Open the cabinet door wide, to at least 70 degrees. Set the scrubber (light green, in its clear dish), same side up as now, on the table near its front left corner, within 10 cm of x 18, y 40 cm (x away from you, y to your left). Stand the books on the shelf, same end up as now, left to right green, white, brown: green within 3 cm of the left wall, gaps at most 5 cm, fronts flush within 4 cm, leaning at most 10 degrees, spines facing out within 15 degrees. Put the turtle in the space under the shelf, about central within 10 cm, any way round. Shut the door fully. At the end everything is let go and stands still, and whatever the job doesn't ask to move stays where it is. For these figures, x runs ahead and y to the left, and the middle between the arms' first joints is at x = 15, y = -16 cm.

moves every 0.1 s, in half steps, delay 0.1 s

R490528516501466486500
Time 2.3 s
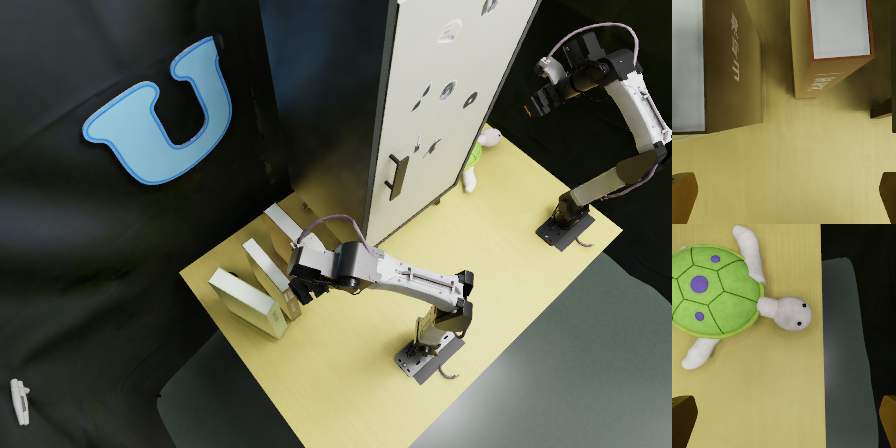C563 R643741475471589536576499565094 L485743340470589535577501564094

R479558531502432475500
R473590545498410467500
R469604550495400467500
R471606549495396473500
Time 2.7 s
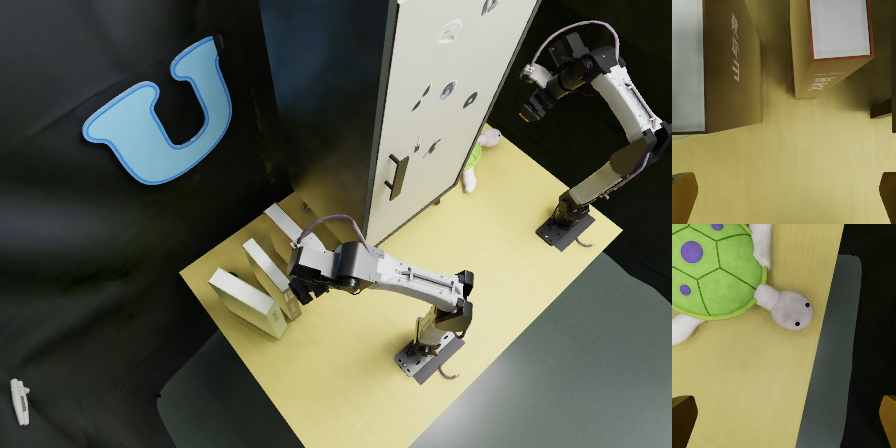C563 R640752480474593525554493584094 L485743340470589535577501564094

R472606548497394479500
R475608548497394484495
R475610545495394488495
R477608541493402492500
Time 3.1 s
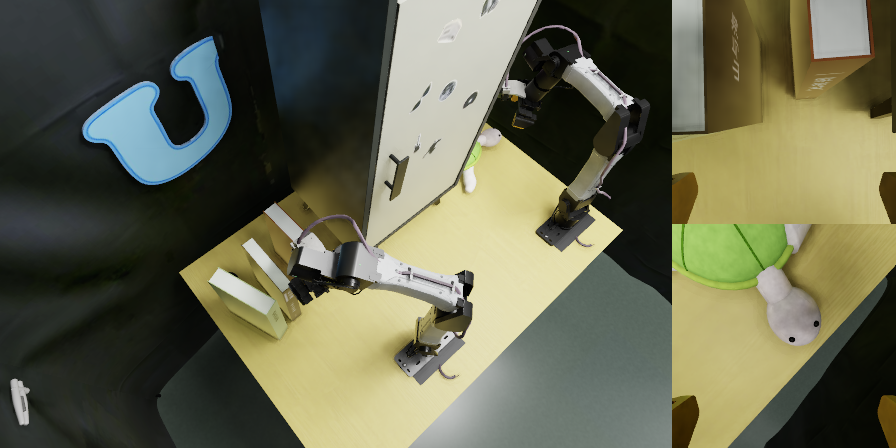C563 R635774490480598505500495600090 L485743340470589535577501564094

R479604540492410497500
R482574531496432501500
R482548528500450506500
R484512524505468509500
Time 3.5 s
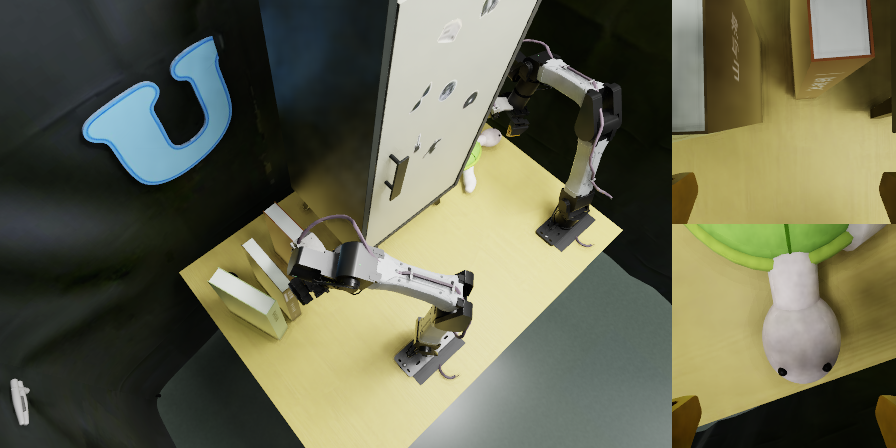C563 R633791493486598489464505593090 L485743340470589535577501564094

R487494522505482509500
R489488518505490509500
R490488516505496509500
R490490513504498507500
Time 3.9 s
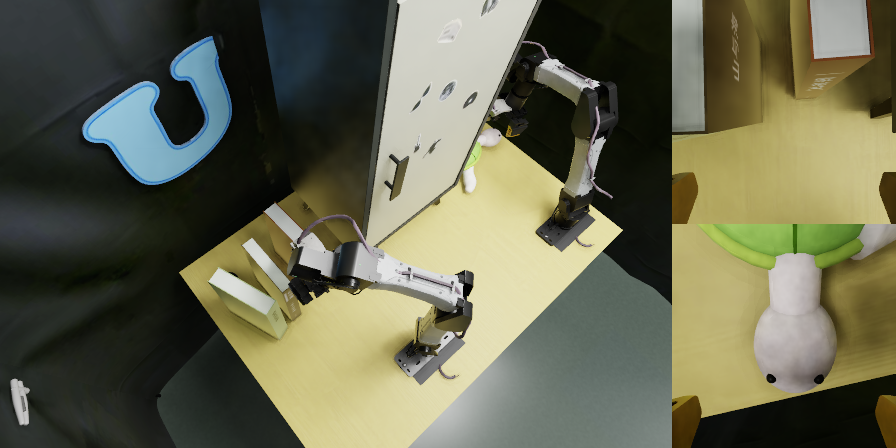C563 R633792494486598489457503590090 L485743340470589535577501564094

R490490513504498507500
R492492512502500506500
R494496508
R495500504
